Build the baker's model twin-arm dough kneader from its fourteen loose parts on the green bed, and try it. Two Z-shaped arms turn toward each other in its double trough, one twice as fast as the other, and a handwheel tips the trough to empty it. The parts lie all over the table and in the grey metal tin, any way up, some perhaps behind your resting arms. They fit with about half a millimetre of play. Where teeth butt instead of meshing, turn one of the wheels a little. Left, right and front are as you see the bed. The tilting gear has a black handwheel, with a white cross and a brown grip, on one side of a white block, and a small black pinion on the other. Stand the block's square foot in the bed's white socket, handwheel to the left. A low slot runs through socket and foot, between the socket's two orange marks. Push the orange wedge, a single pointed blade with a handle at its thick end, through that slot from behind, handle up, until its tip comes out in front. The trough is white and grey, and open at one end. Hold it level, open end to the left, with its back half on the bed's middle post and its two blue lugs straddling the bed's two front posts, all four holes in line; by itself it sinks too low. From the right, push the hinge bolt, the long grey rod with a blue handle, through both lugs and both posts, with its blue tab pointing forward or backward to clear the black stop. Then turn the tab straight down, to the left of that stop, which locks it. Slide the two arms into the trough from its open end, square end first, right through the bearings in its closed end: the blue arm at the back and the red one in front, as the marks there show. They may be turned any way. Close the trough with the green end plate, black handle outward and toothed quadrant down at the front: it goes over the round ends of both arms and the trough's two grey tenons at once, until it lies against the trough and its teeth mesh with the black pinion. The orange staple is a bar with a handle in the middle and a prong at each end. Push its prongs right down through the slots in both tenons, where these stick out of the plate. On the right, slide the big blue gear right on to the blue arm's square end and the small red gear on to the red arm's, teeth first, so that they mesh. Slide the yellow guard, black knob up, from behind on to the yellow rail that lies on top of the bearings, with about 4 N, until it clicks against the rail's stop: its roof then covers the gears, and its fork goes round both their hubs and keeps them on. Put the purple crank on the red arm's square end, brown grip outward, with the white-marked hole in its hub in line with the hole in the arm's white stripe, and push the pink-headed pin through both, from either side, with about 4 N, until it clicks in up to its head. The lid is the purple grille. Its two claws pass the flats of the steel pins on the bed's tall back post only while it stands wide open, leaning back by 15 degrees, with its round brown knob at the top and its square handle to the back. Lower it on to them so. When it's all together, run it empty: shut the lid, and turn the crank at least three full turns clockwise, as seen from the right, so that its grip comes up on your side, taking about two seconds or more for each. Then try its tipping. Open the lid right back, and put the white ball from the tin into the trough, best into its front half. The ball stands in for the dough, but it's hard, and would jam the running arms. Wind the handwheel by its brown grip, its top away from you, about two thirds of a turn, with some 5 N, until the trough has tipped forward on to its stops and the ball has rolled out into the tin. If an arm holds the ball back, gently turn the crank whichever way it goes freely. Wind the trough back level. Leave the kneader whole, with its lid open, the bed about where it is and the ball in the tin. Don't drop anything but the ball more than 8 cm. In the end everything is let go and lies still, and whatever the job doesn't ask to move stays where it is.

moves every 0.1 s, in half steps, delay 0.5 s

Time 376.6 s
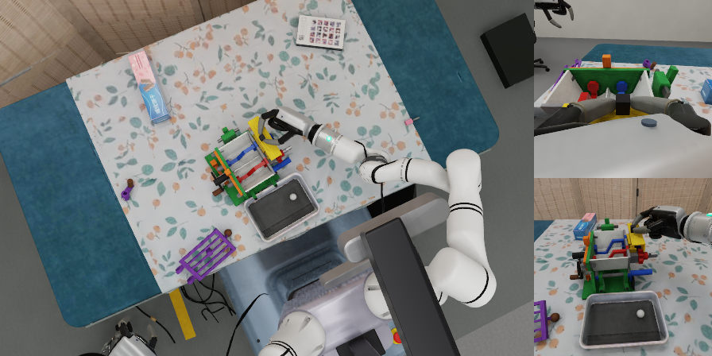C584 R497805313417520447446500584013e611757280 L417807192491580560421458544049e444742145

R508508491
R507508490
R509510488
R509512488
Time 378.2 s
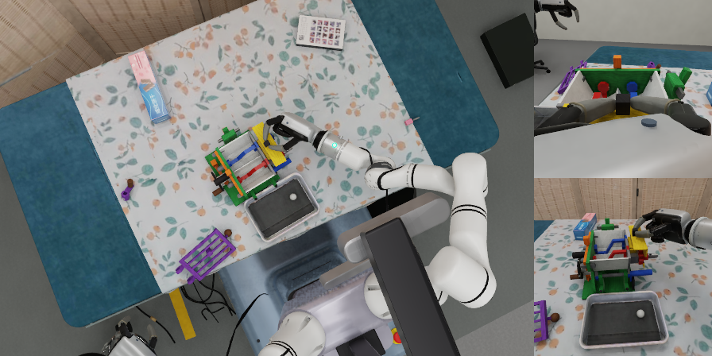C584 R500805310417518447446499584013e614758278 L417807192491580560421458544049e444742145

R501498504
hold
hold
hold
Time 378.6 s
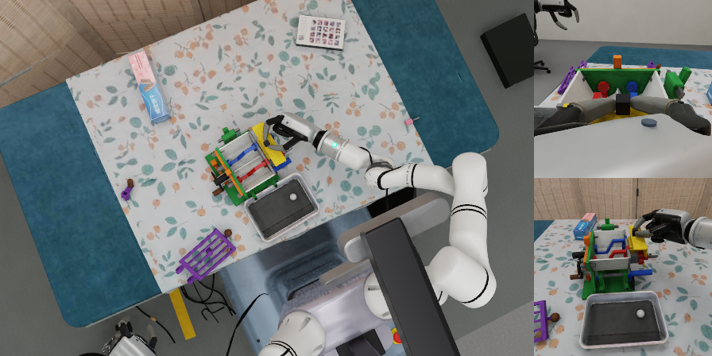C584 R500805310417519447446500584013e614758279 L417807192491580560421458544049e444742145

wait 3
R500498503500500500522
R500498503500500500522
R500498503500500500516
R496502495500498500506
R498502494
R499502496
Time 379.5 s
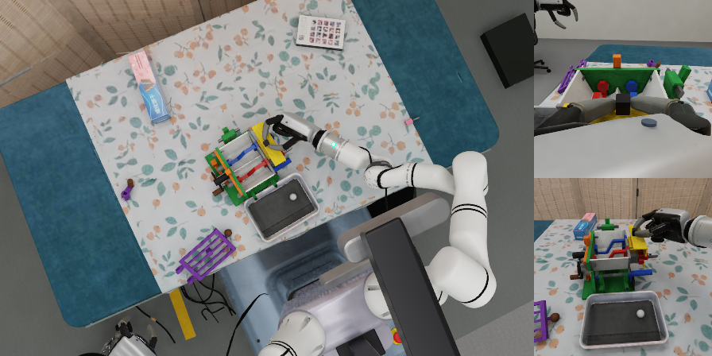C584 R500805310417519447447501584013e614757279 L417807192491580560421458544050e444742145

R499500496
hold
hold
hold
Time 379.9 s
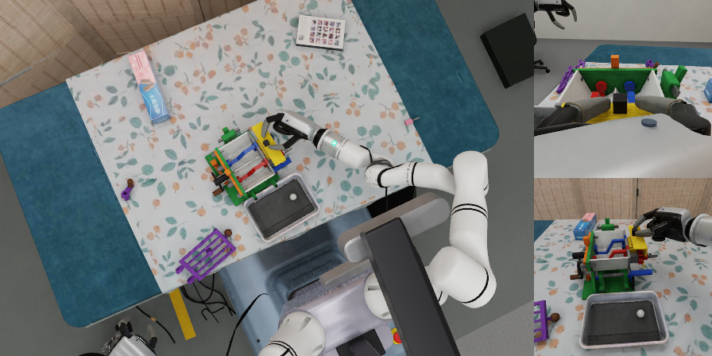C584 R500804311417519448447500585024e614757279 L417807192491580560421458544050e444742145

hold
R514498509 L489512541500498493488
R529494518 L477526580499498486488
R539494528 L470534613500498483494
R540492530 L465538616498498481500
R516472528510498487500 L466538624500498480500
R490452530518496474500 L465540619497496480500
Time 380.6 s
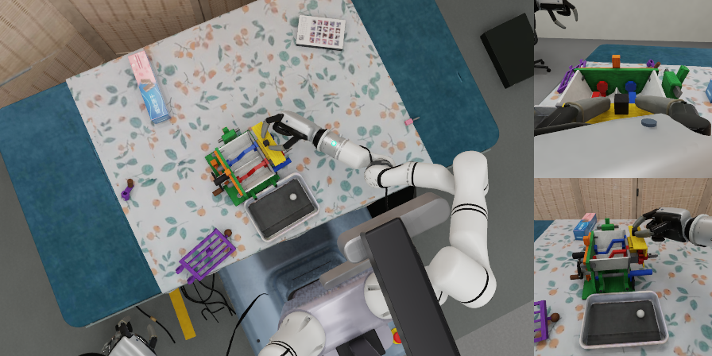C584 R500804310417518447446501584024e615757279 L416809194491580559420459543048e443742148

R456434515512496479500 L466540621497496480500
R445446504513496478500 L467540622499498478500e487504570
R434452495515494474500 L467540622500498480500e492506569
R428448497517494472500 L469542621498496481500
